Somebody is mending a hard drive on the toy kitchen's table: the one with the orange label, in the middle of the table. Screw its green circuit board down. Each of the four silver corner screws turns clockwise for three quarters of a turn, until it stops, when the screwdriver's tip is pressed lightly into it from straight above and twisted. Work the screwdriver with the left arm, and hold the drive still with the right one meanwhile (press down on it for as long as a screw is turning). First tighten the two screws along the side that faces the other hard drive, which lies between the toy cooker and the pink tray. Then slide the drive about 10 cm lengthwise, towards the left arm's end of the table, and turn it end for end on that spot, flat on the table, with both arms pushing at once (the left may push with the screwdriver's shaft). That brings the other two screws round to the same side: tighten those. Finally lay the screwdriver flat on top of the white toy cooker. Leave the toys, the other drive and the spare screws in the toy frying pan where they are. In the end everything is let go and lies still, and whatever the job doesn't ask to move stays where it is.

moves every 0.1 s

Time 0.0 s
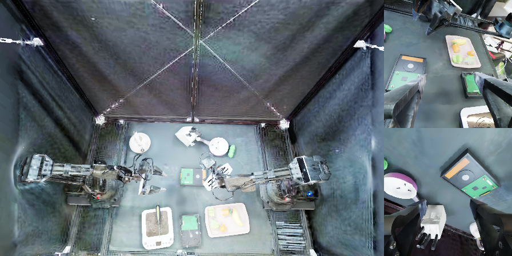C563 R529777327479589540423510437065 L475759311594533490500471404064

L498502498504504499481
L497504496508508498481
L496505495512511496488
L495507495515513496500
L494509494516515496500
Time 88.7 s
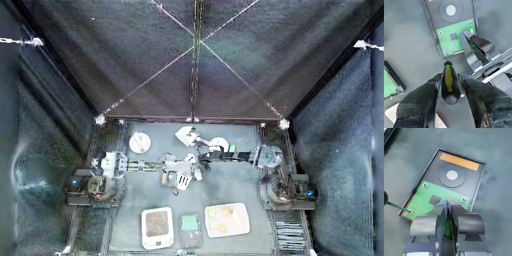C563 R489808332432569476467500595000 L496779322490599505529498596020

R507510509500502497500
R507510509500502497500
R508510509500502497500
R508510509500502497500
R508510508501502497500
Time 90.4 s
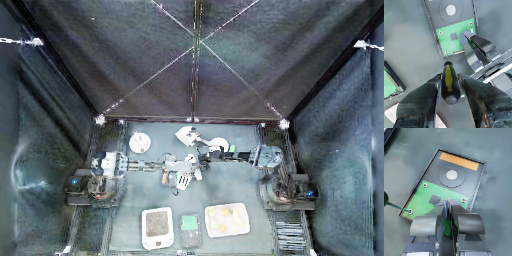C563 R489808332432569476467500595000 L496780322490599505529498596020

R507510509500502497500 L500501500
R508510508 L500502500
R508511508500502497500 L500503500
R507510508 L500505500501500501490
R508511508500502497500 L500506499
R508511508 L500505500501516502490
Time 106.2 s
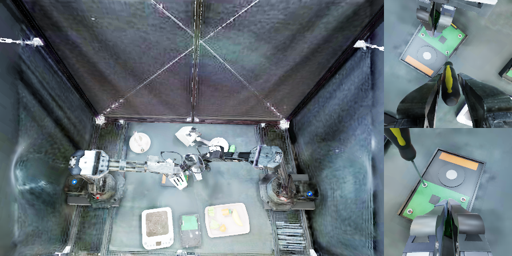C563 R489808332432569476468501595000 L485780321509599506550501413020

R507510507 L501506500499562501490
R507510508 L501506499499562501490
R506510508 L500506499499562501490
R507510507 L500506499499562501490
R507509507 L500505499499562501490
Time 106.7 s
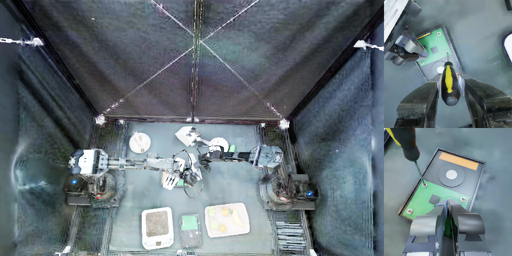C563 R489808332432569476468501595000 L485780320509599495451500413020

R506509508 L500505499498561501490
R507510508 L499505499499562502490
R506510508 L500505499499562502490
R507510508 L499505499499562502490
R507510507 L499505501499562502490
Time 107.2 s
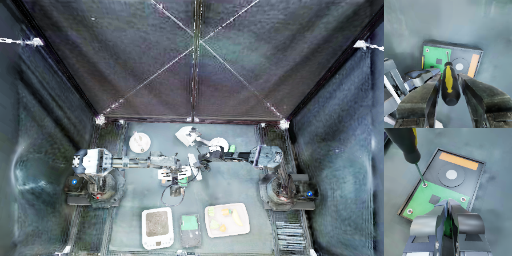C563 R489808332432569476468501595000 L484780320499600490400499497020

R506510508 L499505500499562502490
R507510507 L499504501499558502490
R506510508 L499505501499554502490
R506509508 L500503501500541502490
R507510508 L501500500500530501490
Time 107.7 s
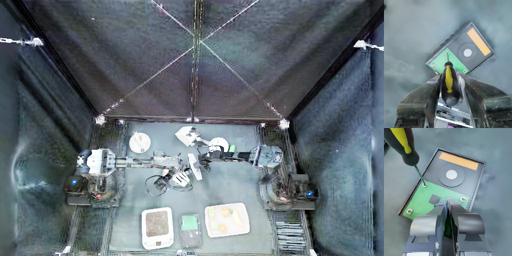C563 R489808332432569476468501595000 L483780321490599493430498571020

R506509508 L501498500500520501490
R507510508 L501497500500516501490
R507510508 L501495501500511501490
R507510508 L501492501500508500490
R507510508 L502488506500504500490
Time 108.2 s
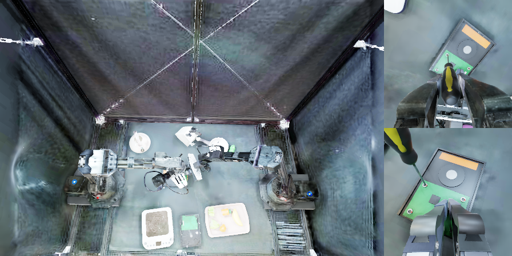C563 R489808332432569476468501595000 L483779321487599495446497584020

R507510508 L503485511
R507510508 L504488510
R507510508 L504492508
R507510508 L505494504
R507510508 L504495503
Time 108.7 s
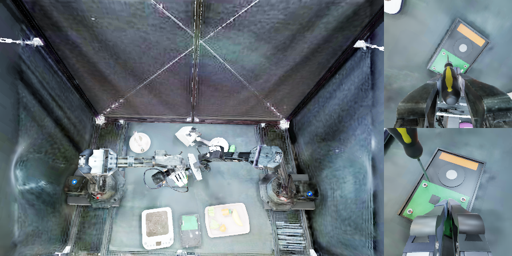C563 R489808332432569476468501595000 L483777323486599495447496585020

R507510508 L504495503
R507510508 L504495503
R507510507 L503497503
R507510508 L502498502
R506510508 L501498501
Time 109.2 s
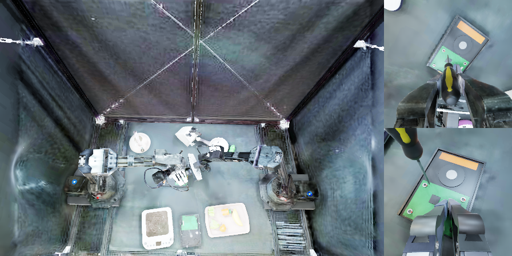C563 R489808332432569476468501595000 L484776324487599495447497585020

R507510508
R507509507
R507510508
R507510508
R504505508 L501500500503477501490
R501501507 L500500500505453502490
R501493507 L498492495497459503490
R501486506 L496484489489477502490
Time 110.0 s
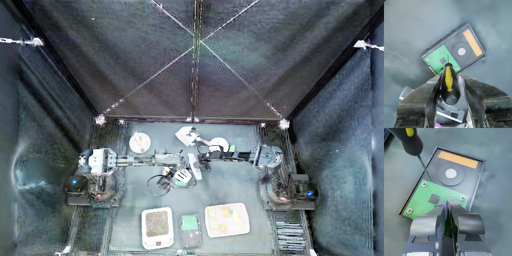C563 R490808333433571477469502595000 L483776323487599493419494558020

R507479504501503498540 L491482478484487501490
R511473504502505499540 L487482469483488500490
R509472502502505500540 L488488471487492500490
R516471497501505500535 L485495469488493502490
R523469493501505499522 L483500467487493503490
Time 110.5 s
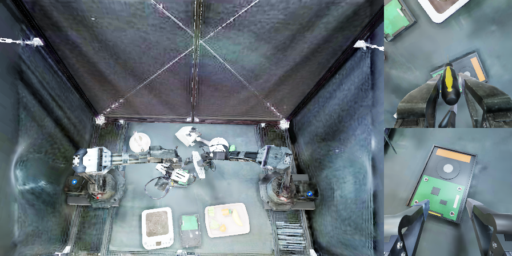C563 R496801334436575482477503597059 L479770312489594469410504543020

R525466490501505499509 L483500466487493502490
R528469487501504499500 L483501464487493502490
R531472486502505499500 L483503462486493503490
R531475485502505499500 L483504464486494503490
R531478483502505499500 L483505464486494504490
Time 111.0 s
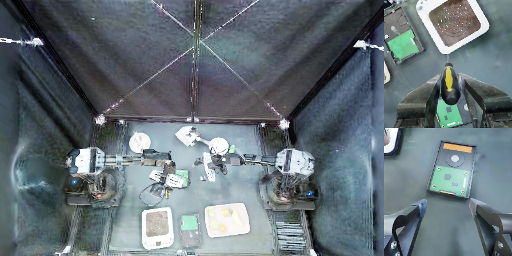C563 R510791330438577489486503599063 L473770299491586450406509532020

R533480482501504499500 L483506462486493504490
R531482483501504499500 L483507463487493505490
R529485484501505498500 L482508461485493505490
R527488485502506498500 L480511459483493506490
R520491488502504499500 L483510467487494505490
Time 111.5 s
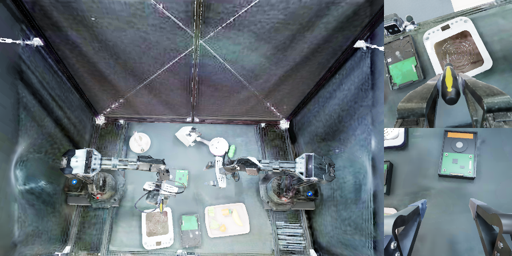C563 R523785323440580495496503600063 L467773285494574433402509520020

R513493491502504499500 L484513467486495505490
R511496493501506498500 L483517465485494505490
R508496494501504498500 L485517470487495506490
R505497495 L487521475485494507490
R502498498 L488527479482493509490
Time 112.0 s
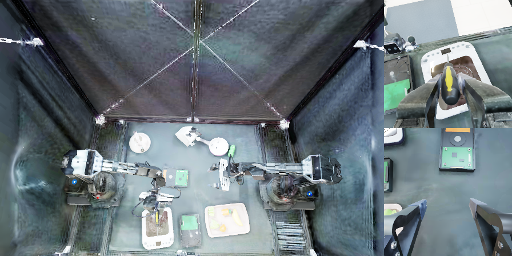C563 R527784322442581500502501600063 L463779273496558419401508511020

R500499498 L490528484480492510490
R501500497 L493527490480492511490
R500500497 L495523496487494509490
R500499497 L494521497493497507490
R499498498 L494520500497499505490
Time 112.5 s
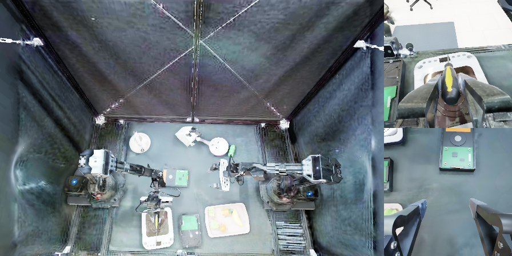C563 R527784321442581500502501600063 L462788270498541409400502503020

L494519503498499503490
L494520505499499503490
L494521506499499504490
L493521505499499504490
L493521503500499504490
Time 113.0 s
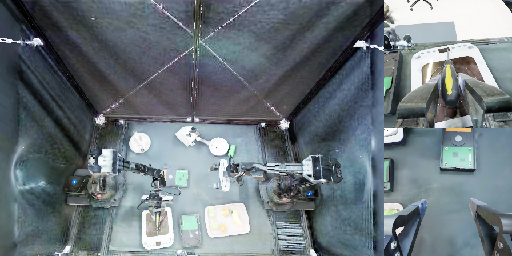C563 R527784321442581500502502600063 L462795273498540409400502503020

L493518501500500504490
L493516501500500503490
L492514500
L493511500
L493508499499500503526
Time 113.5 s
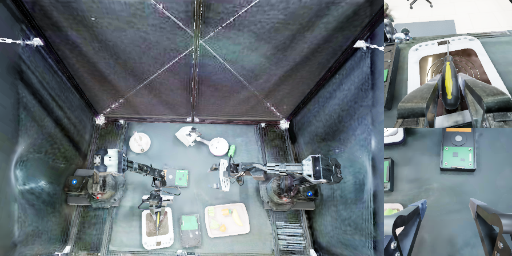C563 R527784321442581500502502600063 L462799273498541409400502503020

L493506499499500503526
L493505498499499503522
L493504498499500503505
L493504498499500503500
L492504498499500503500
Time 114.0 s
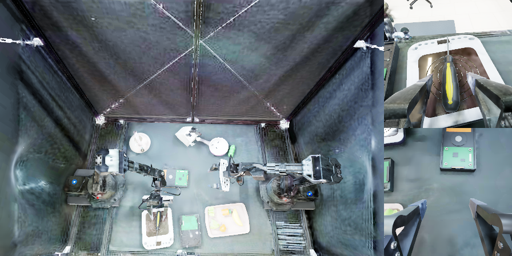C563 R527784321442581500502502600063 L462800273498540409400501503045

L493503499
L496496504
L498489510
L499480520
L501474525
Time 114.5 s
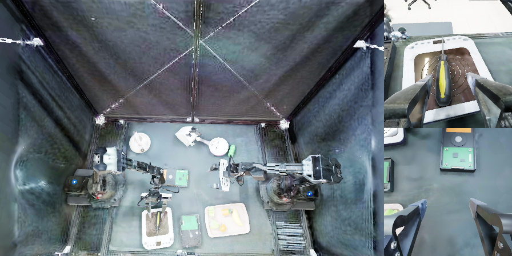C563 R527784321442581500502502600063 L460797277497539408400498503045

L502474524
L503481517
L503484513
L503486513
L505485513
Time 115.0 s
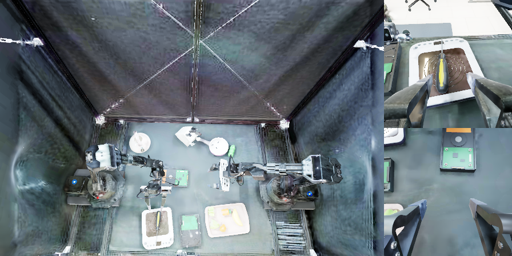C563 R527784321442581500502502600063 L460790284496539408400497503045

L505487512
L505488510
L504489508
L504490508
L505490508
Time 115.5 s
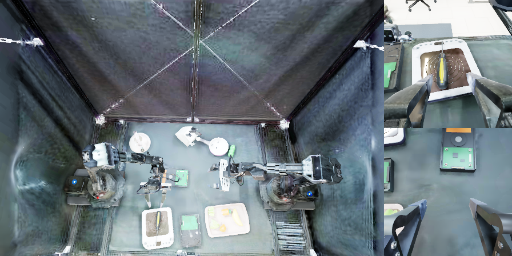C563 R527784321442581500502502600063 L460787287496539408400497503045

L505491508
L505493506
L504494504
L504496503
L504496502
L504496503
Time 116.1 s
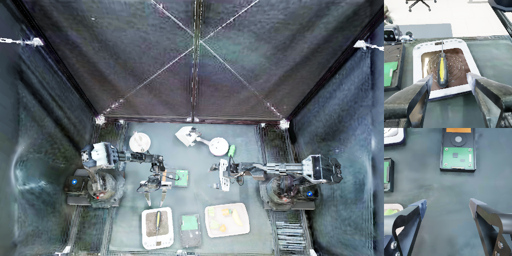C563 R527784321442581500502502600063 L460785288496539408400498503045

L504496502
L503497502
L502498501
hold
hold
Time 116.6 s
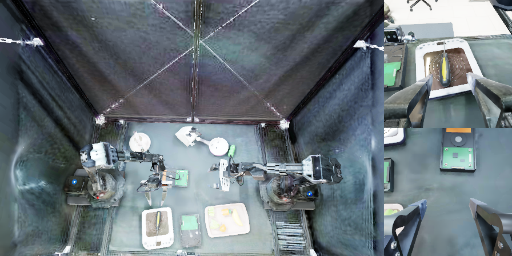C563 R527784321442581500502502600063 L461785289497540408400499503045

hold
hold
hold
hold
hold
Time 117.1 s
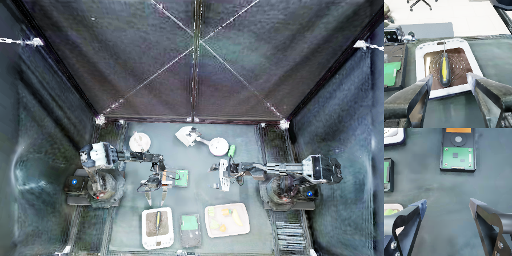C563 R527784321442581500502502600063 L461785289497540408400499503045

hold
hold
hold
hold
hold
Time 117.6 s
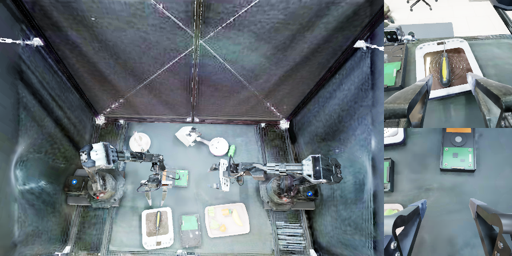C563 R527784321442581500502502600063 L461785289497540408400499503045

done
